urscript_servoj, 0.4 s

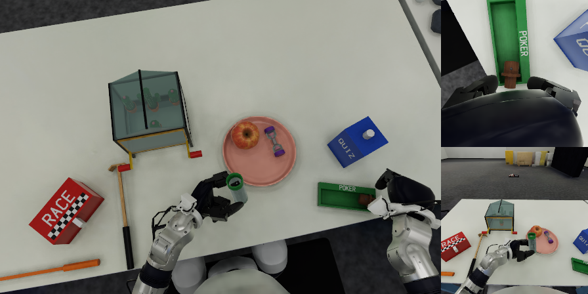R joints 42 -74 -14 -18 -9 38 5, 201 -381 71, 9 14 -99, 92 -39 3, 40, tips -20 59 132, -22 105 125, -47 35 52. L joints -7 15 -30 -10 -41 40 4, 261 -50 102, -16 -96 24, 92 -23 -31, 32, tips 21 64 132, 18 100 130, 49 36 55. Camera 181 6 755, 30 -5 -95, -18 -98 0
servoj([0.7379, -1.2975, -0.2376, -0.3108, -0.1568, 0.6562, 0.0838]) # right
rq_move(150) # right
set_thumb([-0.020, 0.059, 0.132]) # right
set_index([-0.022, 0.105, 0.125]) # right
set_middle([-0.047, 0.035, 0.052]) # right
servoj([-0.1153, 0.2701, -0.5202, -0.1754, -0.7217, 0.6978, 0.0633]) # left
rq_move(171) # left
set_thumb([0.021, 0.064, 0.132]) # left
set_index([0.018, 0.100, 0.130]) # left
set_middle([0.049, 0.036, 0.055]) # left

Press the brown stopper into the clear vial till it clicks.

servoj([0.7489, -1.2910, -0.2496, -0.2626, -0.1492, 0.6357, 0.0925]) # right
rq_move(134) # right
set_index([-0.021, 0.104, 0.125]) # right
rq_move(255) # left
set_thumb([0.021, 0.065, 0.132]) # left
